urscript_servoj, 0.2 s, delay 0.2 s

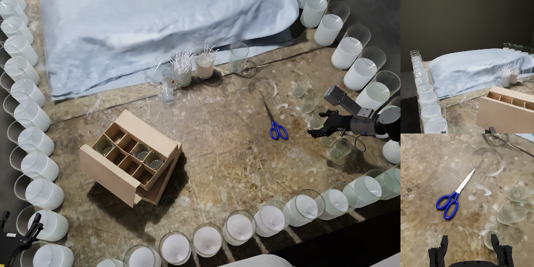R joints 76 86 -103 -81 61 15 37, 448 -445 111, 49 35 -80, 58 -81 0, 69. L joints 31 27 -56 -117 -31 30 -58, 363 427 294, 90 -36 -26, -37 -93 0, 70. Camera 119 56 1093, 38 -11 -92, -29 -96 0
servoj([1.3329, 1.5002, -1.7931, -1.4181, 1.0590, 0.2686, 0.6440]) # right
rq_move(4) # right
servoj([0.5430, 0.4754, -0.9817, -2.0392, -0.5464, 0.5319, -1.0118]) # left
rq_move(0) # left

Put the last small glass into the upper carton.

servoj([1.3403, 1.7033, -1.8473, -1.4429, 0.9293, 0.1888, 0.7801]) # right
rq_move(0) # right
